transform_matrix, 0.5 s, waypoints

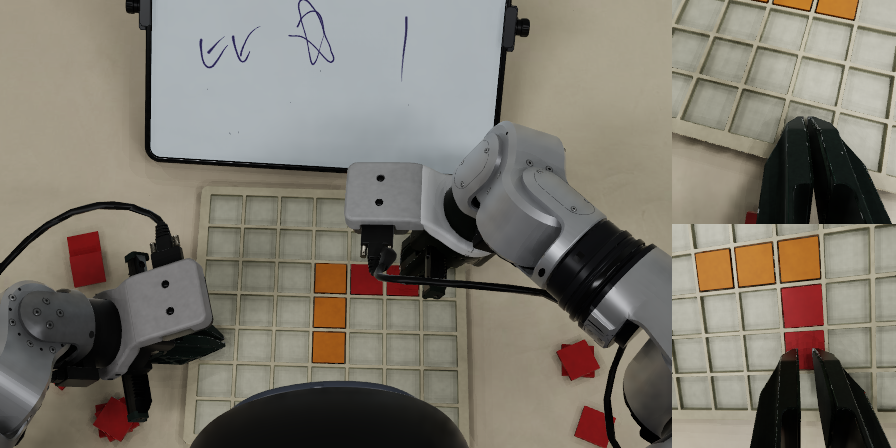R 309 -79 28, -6 39 -92, 99 -12 -11, 9. L 260 79 14, 13 -70 -70, -98 -18 -1, 2. Camera -4 7 864, 39 -3 -92, -4 -100 2
right matrix: 0.152 0.987 -0.060 0.309 0.914 -0.117 0.389 -0.079 0.376 -0.114 -0.919 0.028; gripper: 0.009
left matrix: 0.123 -0.983 0.134 0.260 -0.691 -0.182 -0.700 0.079 0.712 -0.006 -0.702 0.014; gripper: 0.002

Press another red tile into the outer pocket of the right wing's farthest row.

right matrix: 0.265 0.962 0.071 0.245 0.839 -0.267 0.474 -0.149 0.475 -0.066 -0.878 0.038; gripper: 0.028
left matrix: 0.138 -0.983 0.123 0.257 -0.695 -0.185 -0.695 0.079 0.706 0.011 -0.708 0.011
